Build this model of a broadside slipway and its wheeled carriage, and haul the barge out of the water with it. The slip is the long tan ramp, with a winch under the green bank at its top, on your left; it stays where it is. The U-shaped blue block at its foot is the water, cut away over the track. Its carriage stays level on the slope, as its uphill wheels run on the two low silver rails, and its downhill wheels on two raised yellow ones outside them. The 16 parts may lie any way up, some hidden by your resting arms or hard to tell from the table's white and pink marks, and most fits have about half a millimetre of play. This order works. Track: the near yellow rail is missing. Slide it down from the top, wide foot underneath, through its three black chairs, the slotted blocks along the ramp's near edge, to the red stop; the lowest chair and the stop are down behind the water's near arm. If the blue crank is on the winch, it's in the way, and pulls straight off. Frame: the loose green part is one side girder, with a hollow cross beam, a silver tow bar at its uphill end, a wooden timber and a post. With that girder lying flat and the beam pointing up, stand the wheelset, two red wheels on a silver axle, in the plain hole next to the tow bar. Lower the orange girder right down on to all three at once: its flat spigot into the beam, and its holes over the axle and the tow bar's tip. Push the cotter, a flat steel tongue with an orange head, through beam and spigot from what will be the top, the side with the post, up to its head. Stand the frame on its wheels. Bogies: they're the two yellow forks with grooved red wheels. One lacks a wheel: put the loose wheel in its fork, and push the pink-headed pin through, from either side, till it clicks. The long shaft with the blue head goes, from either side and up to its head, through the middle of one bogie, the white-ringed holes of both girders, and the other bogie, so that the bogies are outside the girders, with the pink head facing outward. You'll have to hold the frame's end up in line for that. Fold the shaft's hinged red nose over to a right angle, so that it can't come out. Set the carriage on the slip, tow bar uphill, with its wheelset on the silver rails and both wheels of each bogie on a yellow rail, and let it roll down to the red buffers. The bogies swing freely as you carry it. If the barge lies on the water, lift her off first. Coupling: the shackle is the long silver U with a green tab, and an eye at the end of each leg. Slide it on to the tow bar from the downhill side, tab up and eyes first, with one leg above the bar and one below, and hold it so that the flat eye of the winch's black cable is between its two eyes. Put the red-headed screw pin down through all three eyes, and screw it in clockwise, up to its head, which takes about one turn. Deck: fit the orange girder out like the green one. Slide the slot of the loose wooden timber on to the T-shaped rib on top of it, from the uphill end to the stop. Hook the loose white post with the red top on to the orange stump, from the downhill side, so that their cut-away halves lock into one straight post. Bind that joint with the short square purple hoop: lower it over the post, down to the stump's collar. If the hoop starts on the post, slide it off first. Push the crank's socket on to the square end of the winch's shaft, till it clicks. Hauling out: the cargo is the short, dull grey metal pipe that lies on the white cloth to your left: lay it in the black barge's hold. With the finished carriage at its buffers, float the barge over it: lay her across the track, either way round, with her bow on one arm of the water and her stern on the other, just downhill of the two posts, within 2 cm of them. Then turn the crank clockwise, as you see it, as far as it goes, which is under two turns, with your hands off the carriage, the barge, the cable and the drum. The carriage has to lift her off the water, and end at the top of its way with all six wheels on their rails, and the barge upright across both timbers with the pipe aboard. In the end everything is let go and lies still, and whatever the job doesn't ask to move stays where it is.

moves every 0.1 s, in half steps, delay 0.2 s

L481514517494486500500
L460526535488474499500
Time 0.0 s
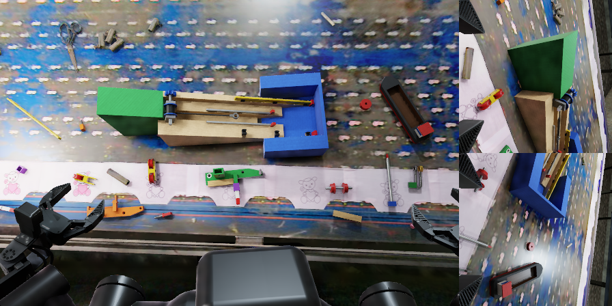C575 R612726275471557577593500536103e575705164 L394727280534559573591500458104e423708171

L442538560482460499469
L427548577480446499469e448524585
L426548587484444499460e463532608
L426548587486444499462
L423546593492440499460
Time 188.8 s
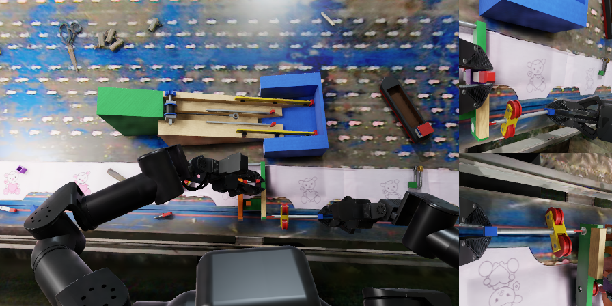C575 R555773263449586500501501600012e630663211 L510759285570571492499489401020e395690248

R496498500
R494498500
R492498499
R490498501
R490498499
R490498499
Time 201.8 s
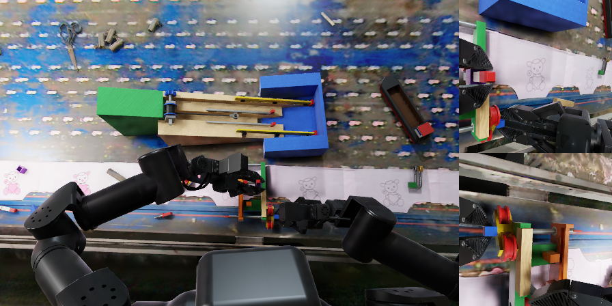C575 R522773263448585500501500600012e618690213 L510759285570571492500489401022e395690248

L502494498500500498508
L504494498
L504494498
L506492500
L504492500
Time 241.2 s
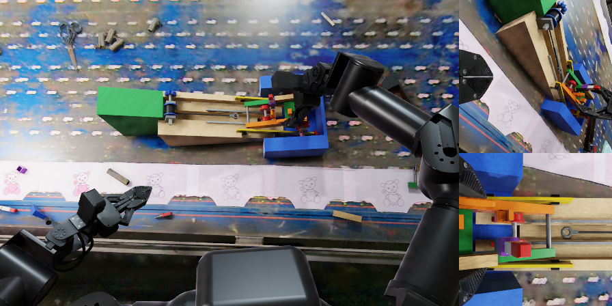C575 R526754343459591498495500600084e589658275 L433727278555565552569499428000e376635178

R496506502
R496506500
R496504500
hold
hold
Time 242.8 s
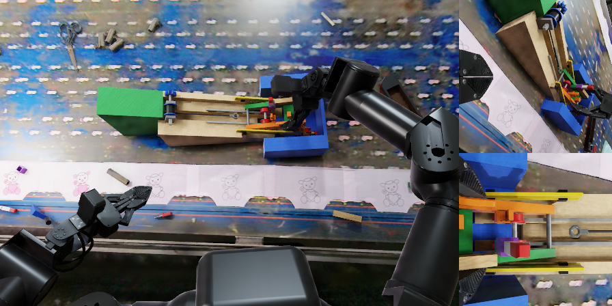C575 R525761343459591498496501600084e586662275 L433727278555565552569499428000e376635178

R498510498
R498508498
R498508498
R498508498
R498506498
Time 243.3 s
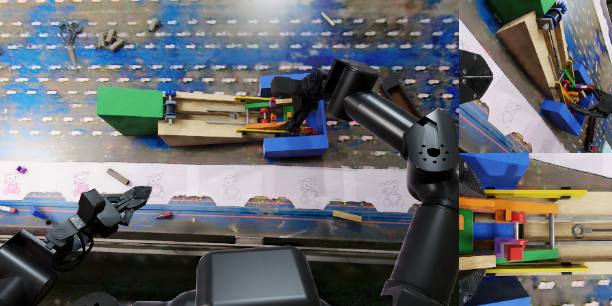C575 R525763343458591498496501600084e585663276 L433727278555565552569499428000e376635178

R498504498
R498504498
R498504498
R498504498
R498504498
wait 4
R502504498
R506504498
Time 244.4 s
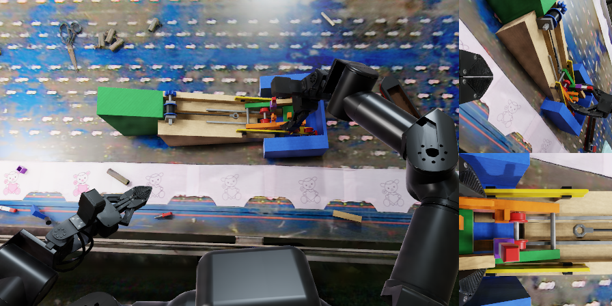C575 R525763343458591498496501600084e585663276 L433727278555565552569499428000e376635178

R510504499
R514506497
R514504497
R510504499
R506502498498500500514
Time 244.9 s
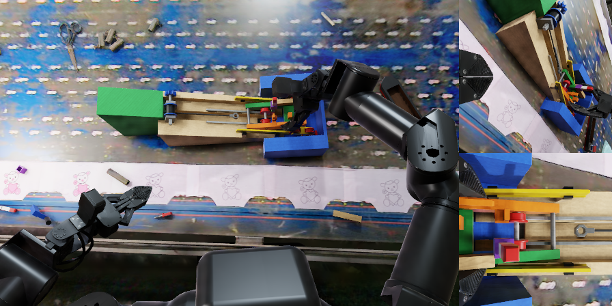C575 R526763343458591498496500600084e585663275 L433727278555565552569499428000e376635178

R504502498500500500513
R500502498500500500511
R502502498500500500505
R506502498
R506502498
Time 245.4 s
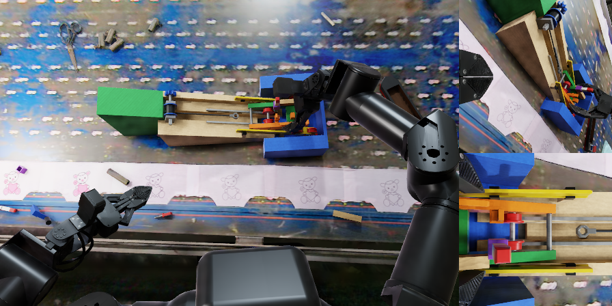C575 R526763343458591498496500600096e587662275 L433727278555565552569499428000e376635178

R506502498
R506502498
R506502498
R506502498
R506468498
R504432500
R504408506
R502404506
R502406504
R502406504e525470490
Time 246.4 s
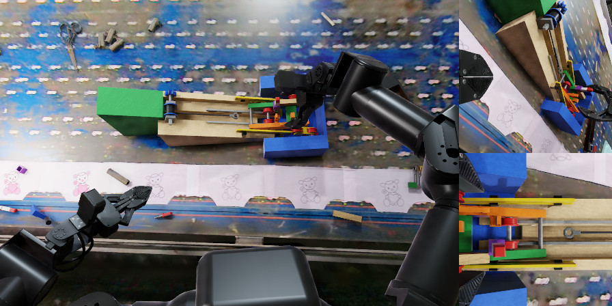C575 R527749342458591498496501600096e591656274 L433727278555565552569499428000e376635178

R502426504e519482491
R498448502
R502476498
R504488502
R504498500
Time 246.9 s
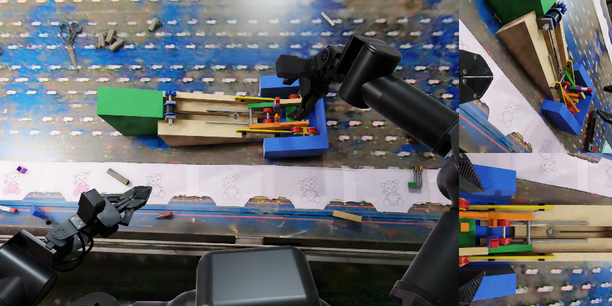C575 R527734343458591498495500600096e595650273 L433727278555565552569499428000e376635178

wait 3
R527506486498500498500
R550514473500502494500
R583528454501502490488
R600534441503502486488
R611538437503504486477
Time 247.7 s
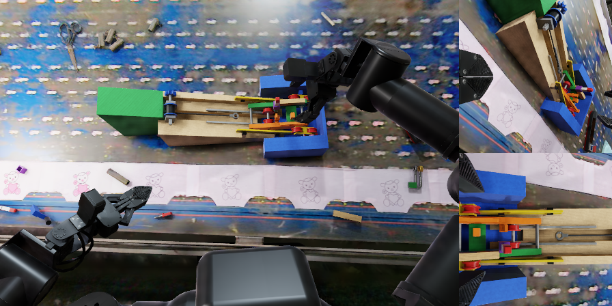C575 R536736338461592498496500600094e602649268 L433727278555565552569499428000e376635178

R607536435501504488483e569514431
R609536437501504486476e565518426
R605540431501504488483
R603540431501502488475
R607540431501502488482
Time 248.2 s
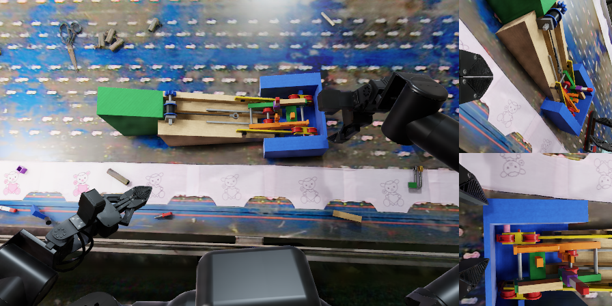C575 R564745323473596502499497600062e618650251 L433727278555565552569499428000e376635178

R605538433501504488477
R607538433501504488484
R605540433501504488490
R607542431501504488500e526512420
R605540431503504488500e521510421
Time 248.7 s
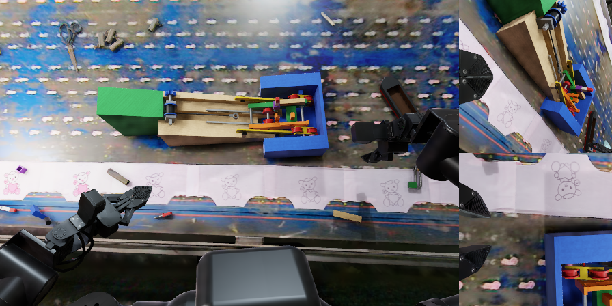C575 R591754307485599505501495600035e628651233 L433727278555565552569499428000e376635178

R605542427501504488500
R605542427501504486500
R607540431501504486500
R584532444499504490500
R561524458498502494500
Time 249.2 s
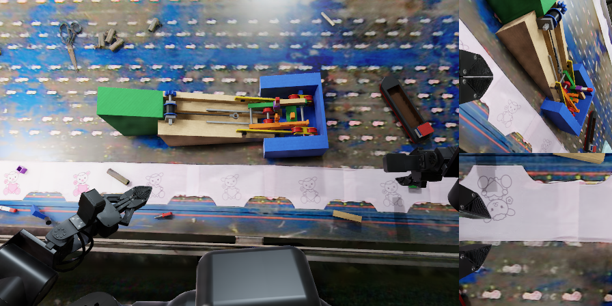C575 R618763292497600508502492600034e632651217 L433727278555565552569499428000e376635178

R527512480
R513506489
hold
hold
hold
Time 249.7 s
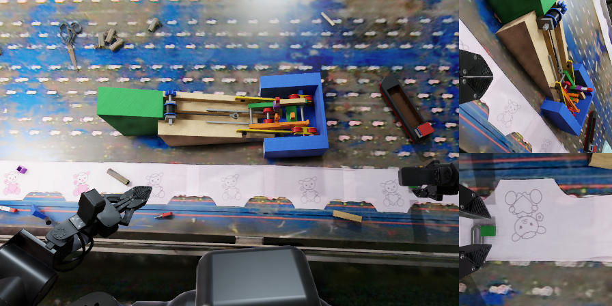C575 R626766287500600508503492600034e632651213 L433727278555565552569499428000e376635178

hold
R500528500502500498500
R502556500504500498500
R498554496
R496536496
R496516500
R500500500
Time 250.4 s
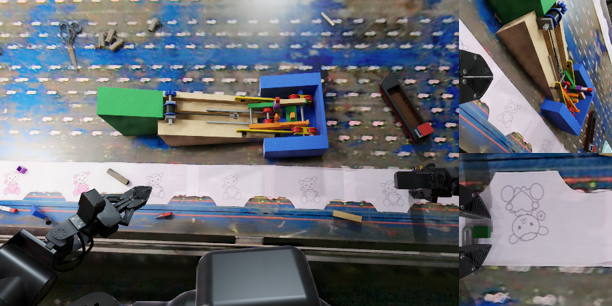C575 R627773287501599510503490599034e632652215 L433727278555565552569499428000e376635178

R500500500500500500500
R500504498
R498504500
R496502502
R496502502
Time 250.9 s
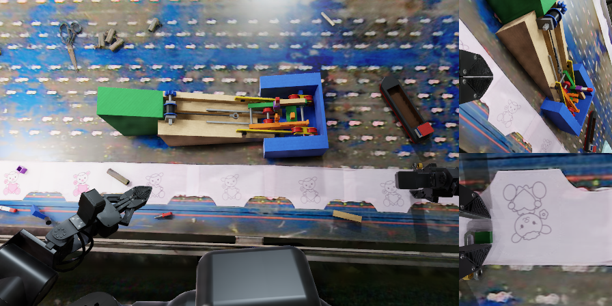C575 R628774287501599510504490599034e632653215 L433727278555565552569499428000e376635178

R496502500
R496500500
R496500500
R494500504500500502473
R492500505498498502473
R491500507498498502480
R490502501496498502494
R490502503
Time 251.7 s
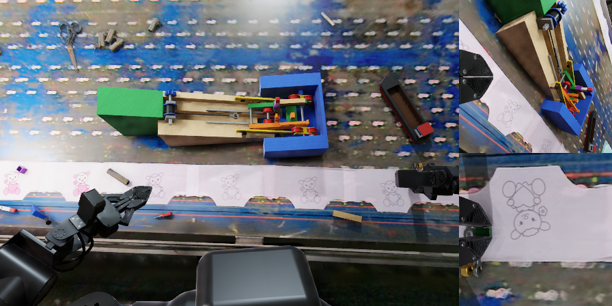C575 R627773289500599510504490599008e632653216 L433727278555565552569499428000e376635178

R488502505
R500500500
R500500500
hold
hold
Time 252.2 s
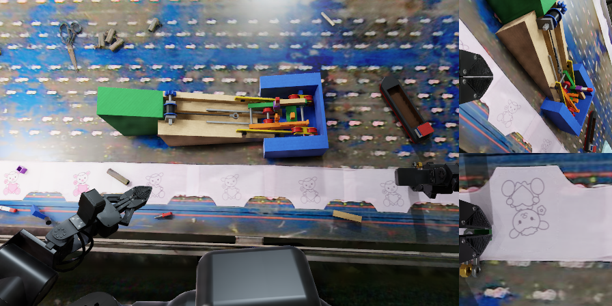C575 R627773289500600509503491600006e631653217 L433727278555565552569499428000e376635178

hold
R498496502500502498510
R496492502500502500510
R492492503500500502529
R491494507500498502524
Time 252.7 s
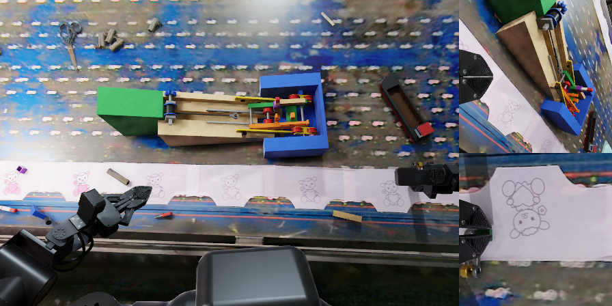C575 R627773289500600509504491600012e631653217 L433727278555565552569499428000e376635178

R491496507500498500517
R496496506500500500506
R496498506
R496498506
R496498504
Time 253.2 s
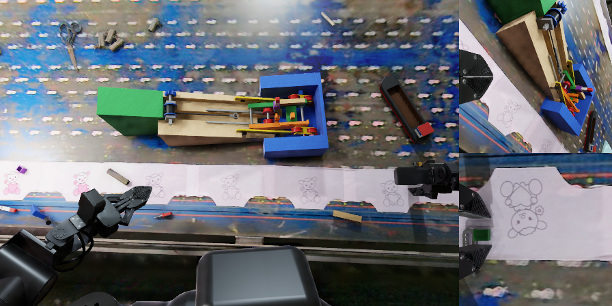C575 R626772289500600509503491600035e631653217 L433727278555565552569499428000e376635178

R498498504
R498498504
R498498504
R498498504
R498498504
R498498504
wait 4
R498502502500498500500
R498504504
R498504504498496498500
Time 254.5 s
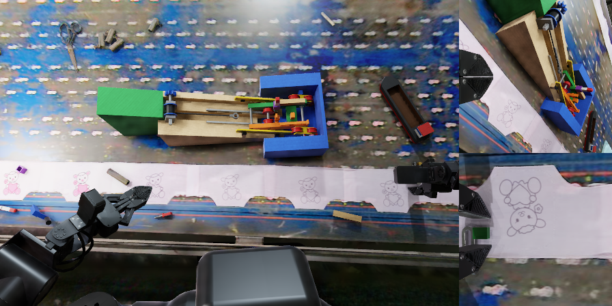C575 R626772290500600509503491600035e631653218 L433727278555565552569499428000e376635178

R500506504
R500508502
R500508500
R500510498
R500512496
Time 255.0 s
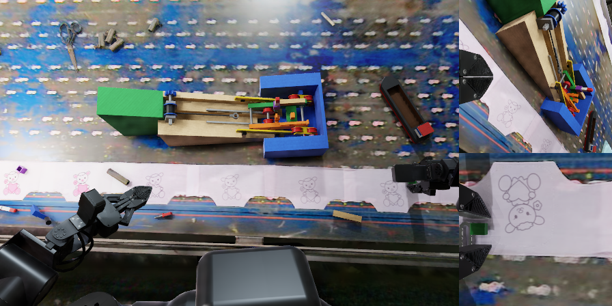C575 R625773291500600508501492600035e631653220 L433727278555565552569499428000e376635178

R500512494
R500512494
R500508496
R500506496
R500504496
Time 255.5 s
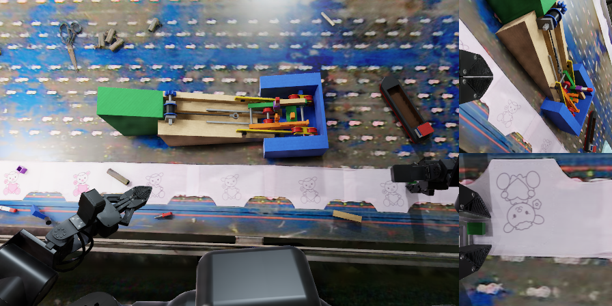C575 R625775291500600508501492600035e631654220 L433727278555565552569499428000e376635178

R500504496
R500504496
R500504496
R500502496
hold
R500500498500500500471
R500500498500500500471
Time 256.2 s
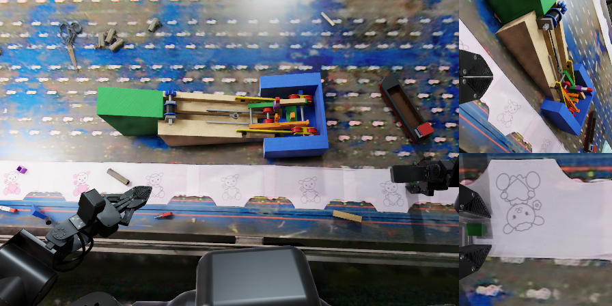C575 R625775291500600508501492600035e631654221 L433727278555565552569499428000e376635178

R500500498500500500479
R500500498500500500490
R500500498500500500490
R502500498500500498490
hold
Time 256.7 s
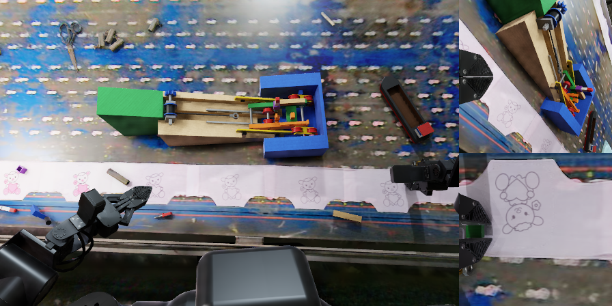C575 R625775291500600508501492600017e631654221 L433727278555565552569499428000e376635178

hold
hold
hold
R498480500502502502490 L526498500498498494514
R494458500 L552498500497496488508
R450444505509514511490 L592498496493498480510
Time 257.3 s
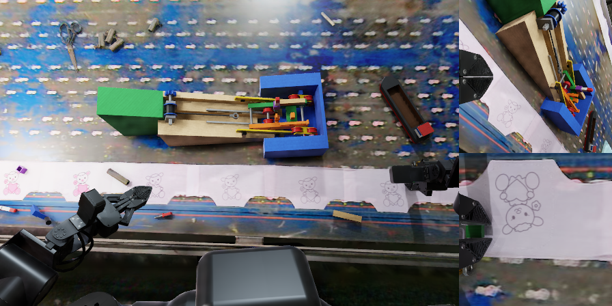C575 R625774290500600508501492600017e631653219 L434727279555565553570498429001e375636179

R403444509517526519490 L612500498490496473505
R373446505516530527490 L627498497490496469510
R369444505516532529490 L627498495490498469508e472536590
R369444507516532529490 L627496493488500469512e475542605
R369444505516530529490 L627502489486500471509
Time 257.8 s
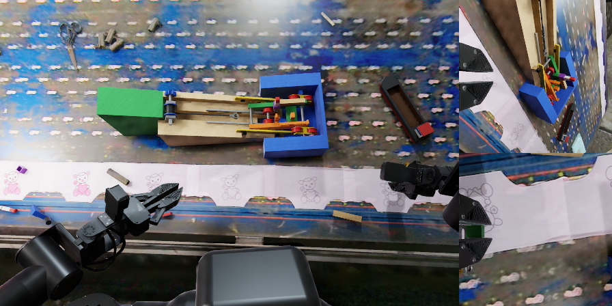C575 R602762290486597520527484595017e632650211 L460726280565554553572478434016e371644192

R369444505514528531490 L629500489486500471507
R369442505512528533490 L629500489484502471500
R371444505510528535490 L599502489488502477500
R371446503510528535490e501494516 L573502489493502483500
R369446503508526537490e500496524 L537504492495502492500
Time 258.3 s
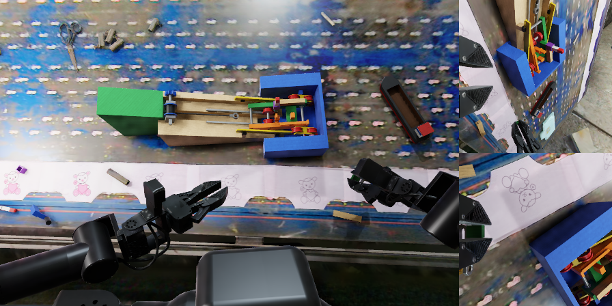C575 R569749290467587536557488581017e632649209 L488725279576543549565455439025e369656216

R366452495503524538490 L515504493
R368454493501524538490 L502504498
R364450493503522540490
R364452493501520542490
R364454489497518542490
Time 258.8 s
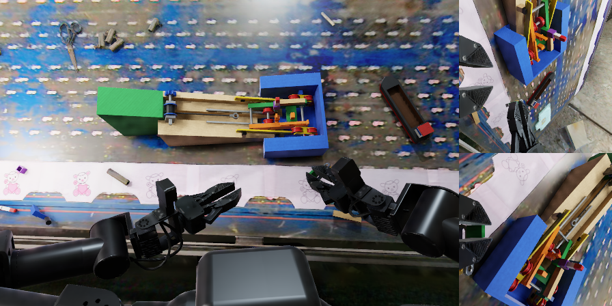C575 R537735292452570552577506563017e631653216 L493726278578541547563451439025e371661223

R362454489497516542490
R361452486497516544490
R391466487496512536490e464580552
R419478486496506526490e470570528
R462490495497504514490
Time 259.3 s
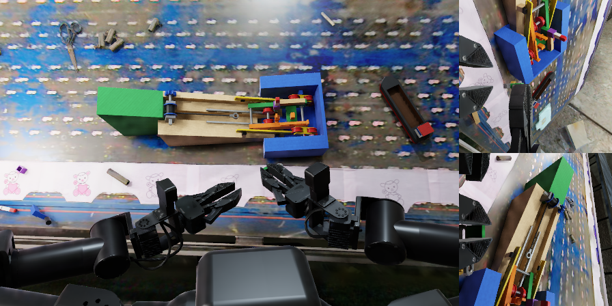C575 R505723290439551560579535550017e626664231 L493726279578541547563451439025e371661223

R484496497
R498498502
R498496502
R498496502
R498496502
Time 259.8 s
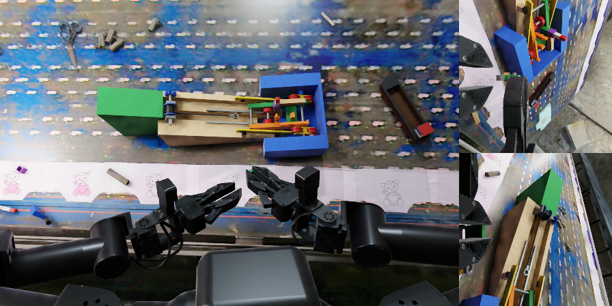C575 R501722290437549561578540549017e623671234 L493726278578541547562451439025e372662226

R498496502
R498496502
R498498502
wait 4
L521508513500498500500
L542518525502496500500
L552520526
L551518523
L535512518
L525506514
L511504509
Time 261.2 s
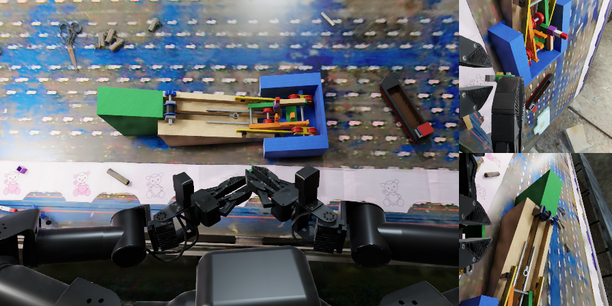C575 R501722290437548561578540549017e623671234 L503730284577541549563451440025e377669236

L504500504
L498500502500498500475
L498498504500498500475
L500498502500500500484
L500498502500500500492
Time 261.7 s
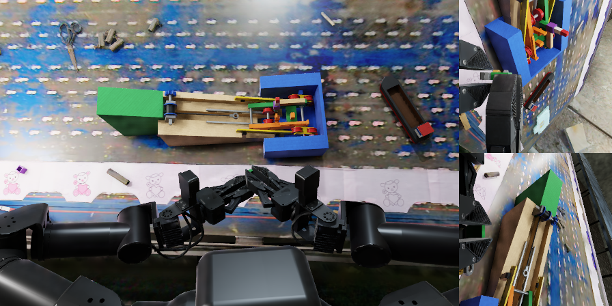C575 R501722290437548561578540549017e623671234 L504731285577541549564451440009e378671239

L500498502502500500492
L500498502502500500492
hold
hold
hold
